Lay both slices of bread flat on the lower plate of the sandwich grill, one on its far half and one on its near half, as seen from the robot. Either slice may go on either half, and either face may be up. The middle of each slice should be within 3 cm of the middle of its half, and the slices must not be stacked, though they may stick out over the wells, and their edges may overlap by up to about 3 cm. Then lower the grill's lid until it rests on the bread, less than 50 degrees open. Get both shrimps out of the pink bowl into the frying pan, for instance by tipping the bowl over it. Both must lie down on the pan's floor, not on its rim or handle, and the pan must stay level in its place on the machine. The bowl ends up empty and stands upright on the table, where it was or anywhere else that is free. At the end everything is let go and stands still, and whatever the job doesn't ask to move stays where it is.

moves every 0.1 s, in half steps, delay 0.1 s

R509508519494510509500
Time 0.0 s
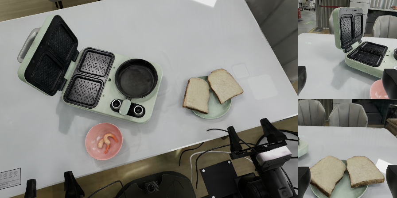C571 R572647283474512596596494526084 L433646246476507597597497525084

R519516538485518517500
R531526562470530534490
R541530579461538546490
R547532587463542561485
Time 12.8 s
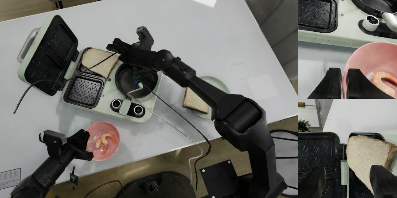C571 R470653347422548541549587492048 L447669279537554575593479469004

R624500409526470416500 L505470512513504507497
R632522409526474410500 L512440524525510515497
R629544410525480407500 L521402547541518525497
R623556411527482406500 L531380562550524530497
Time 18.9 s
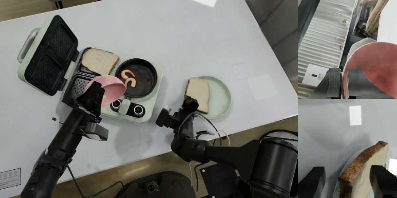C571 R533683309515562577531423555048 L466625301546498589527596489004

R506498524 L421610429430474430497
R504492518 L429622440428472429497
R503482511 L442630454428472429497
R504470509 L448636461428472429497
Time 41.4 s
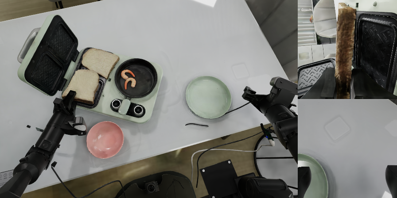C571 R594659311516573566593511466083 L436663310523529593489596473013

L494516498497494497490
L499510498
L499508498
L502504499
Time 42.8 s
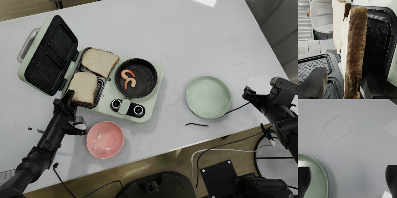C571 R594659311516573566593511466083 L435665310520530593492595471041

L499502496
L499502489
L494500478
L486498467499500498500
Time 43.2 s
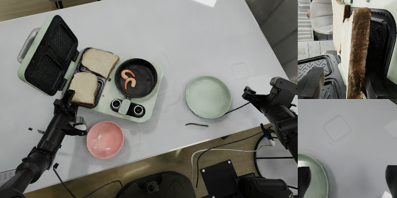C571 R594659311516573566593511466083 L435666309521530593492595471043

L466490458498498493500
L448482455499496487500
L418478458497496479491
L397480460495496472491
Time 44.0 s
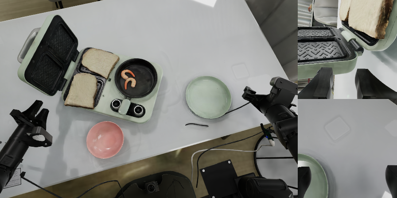C571 R594659311516573566593511466083 L409660300524529592510594468021

L419480557501514504489
L442472578507516512493
L469462593514514516492
L491456603518516519500
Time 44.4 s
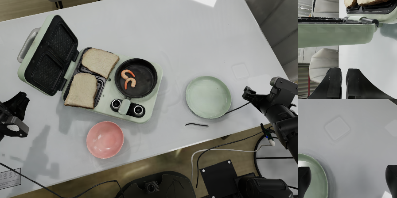C571 R594659311516573566593511466083 L396657309533529590503595468002

L504458592519512515500
L508460579517508513500
L500470548511500507500
L489478526507496504500
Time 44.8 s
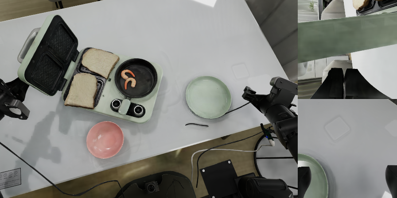C571 R594659311516573566593511466083 L399653323542525587490597477000

L482482512504492501500
L481482507502490499500
L481482507502490499500
L481482507502488499500
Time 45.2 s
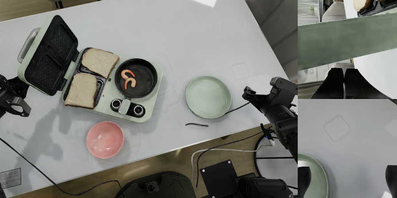C571 R594659311516573566593511466083 L400653325544525587489597478000

L481482507504490499500
L482486506502490499500
L486486505502492501500
L491490502
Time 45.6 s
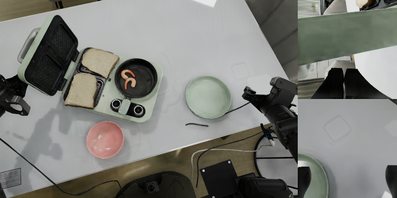C571 R594659311516573566593511466083 L399652325541524588491597478000

L496492501
L498496499
hold
hold
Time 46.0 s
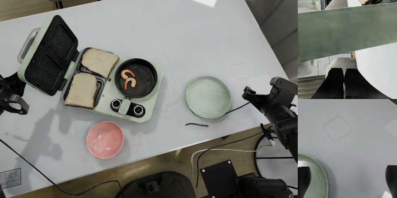C571 R594659311516573566593511466083 L398651326539523589490597479000

hold
L512496495501502498500
L523490492499502498500
L545484487493500486500
L562478485488500476500
L581480482477494455500
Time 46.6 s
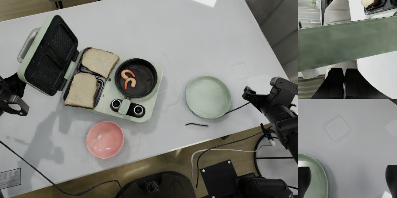C571 R594659311516573566593511466083 L400648324539523589493597477000

L594482481468490440500
L608490477462488426500
L635492474462494417500
L660502474459502413500
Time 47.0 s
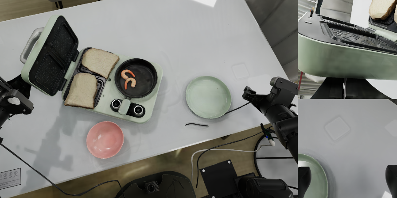C571 R594659311516573566593511466083 L406646320530528591527589464000

L668516474458504410500
L661534477455502412500
L647552475450500414500
L622568477448496424500
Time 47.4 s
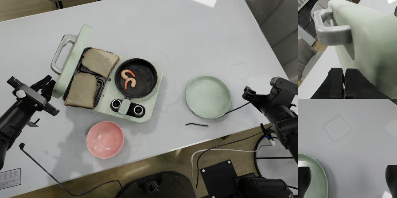C571 R594659311516573566593511466083 L425646317536530588566558453000

L605580478446494430500
L584584481451496443500
L567582483456496455500
L549576486465500470500
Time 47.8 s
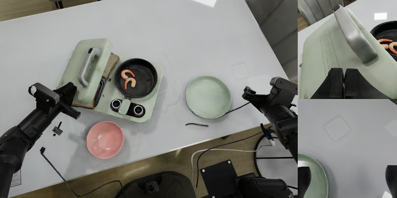C571 R594659311516573566593511466083 L440653314542536583584518449000

L540576488470502480500
L534570488476504488500
L530566489481506493500
L526558488485508496500
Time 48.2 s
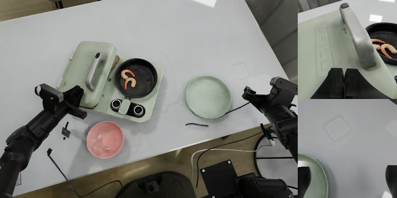C571 R594659311516573566593511466083 L443657314544539581588502452000

L524552488488510499500
L521536483491510502500
L520522480495508505500
L517498476498508506500
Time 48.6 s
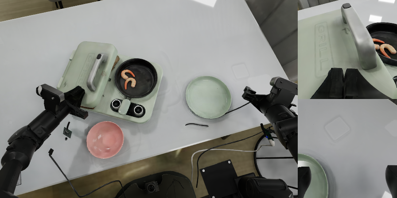C571 R594659311516573566593511466083 L444658313544539581588500453000

L512476470504506507500
L503458464510504509534
L497454458511502511534
L490458454510498511540
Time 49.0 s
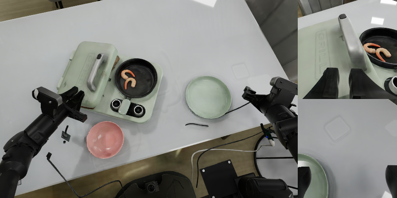C571 R594659311516573566593511466083 L444651310541536583589504454020

L488464453508498510538
L488476458506498510540
L491486464504498507526
L497504479498502506510
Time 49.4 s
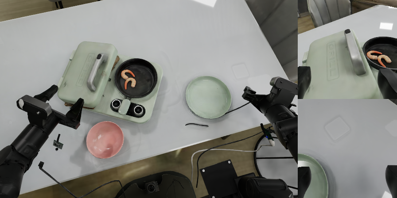C571 R594659311516573566593511466083 L440641303535531588591512460077

L503518490497504505500
L505526497493506502500
L507530498493506502500
L504528499493506502500
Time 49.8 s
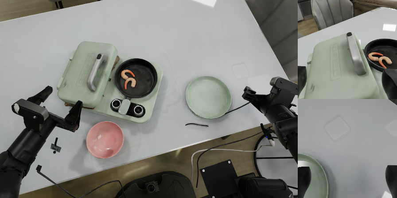C571 R594659311516573566593511466083 L440639301534530589591513461083

L506528500493506502500
L504526499493506502500
L504520499496504501500
L504512501
L504506501
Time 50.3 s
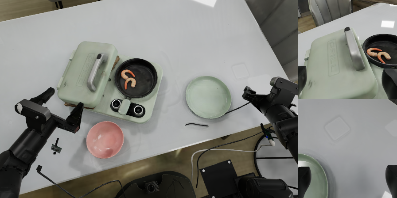C571 R594659311516573566593511466083 L440641301535532588590513459083

hold
hold
hold
hold
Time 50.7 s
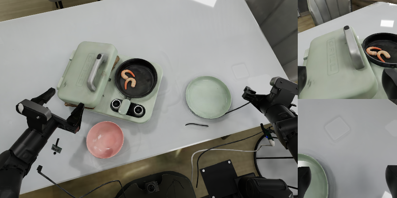C571 R594659311516573566593511466083 L440642301535533588590513459083

hold
hold
hold
hold
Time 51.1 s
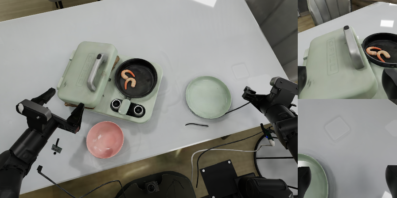C571 R594659311516573566593511466083 L440642301535533588590513459083

hold
hold
hold
hold
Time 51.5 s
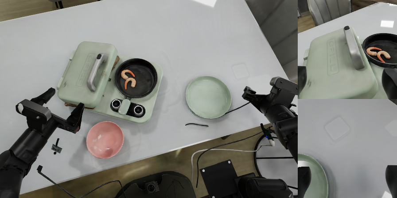C571 R594659311516573566593511466083 L440642301535532588590513459083

hold
hold
hold
hold
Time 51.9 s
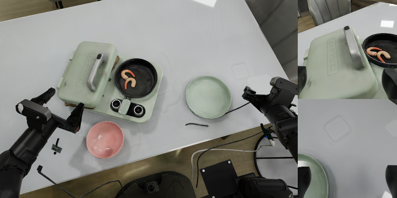C571 R594659311516573566593511466083 L440642301535532588590513459083

done
